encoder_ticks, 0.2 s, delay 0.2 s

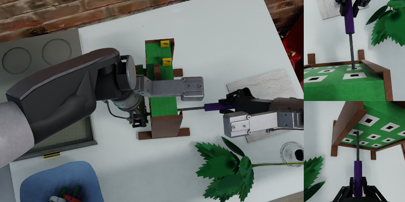R joints 54 93 -87 -125 23 9 20, 347 -220 130, 45 48 -75, 89 -17 42, 17. L joints -98 15 118 -90 -54 40 -42, 385 -32 116, -4 -18 -98, -97 24 -1, 25. Camera 157 14 980, 28 -8 -96, -28 -96 0
2662,3112,1061,627,2310,2149,2281,17,928,2219,3393,1028,1439,2508,1575,25

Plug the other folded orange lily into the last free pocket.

2662,3112,1062,627,2310,2149,2281,0,931,2216,3391,1028,1436,2511,1579,37
